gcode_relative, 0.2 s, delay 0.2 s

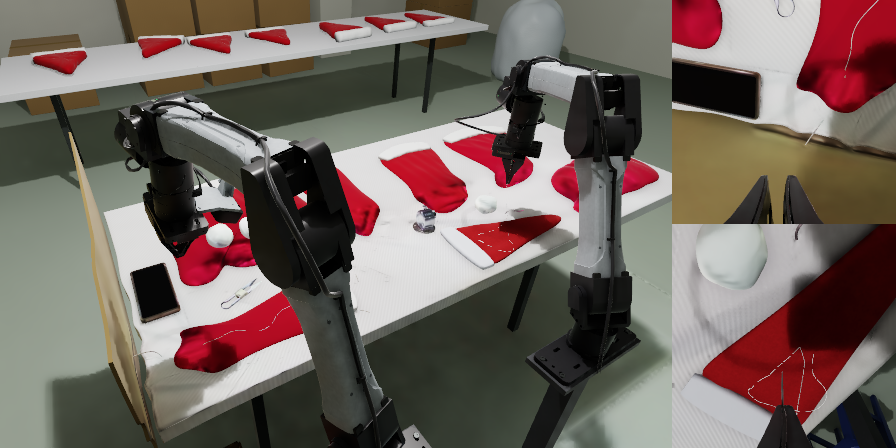R 366 -401 145, 1 0 -100, -82 -57 0, 0. L 395 353 211, 24 8 -97, -97 -8 -25, 10. Camera -230 419 659, 71 -41 -57, -50 -86 0

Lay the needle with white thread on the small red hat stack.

T1 G91 G1 X3.9 Y39.0 Z1.3 A-0.1 B0.5 C12.2 S0.0
T2 G91 G1 X-3.2 Y-8.9 Z-39.0 A-0.7 B1.9 C-1.2 S18.2
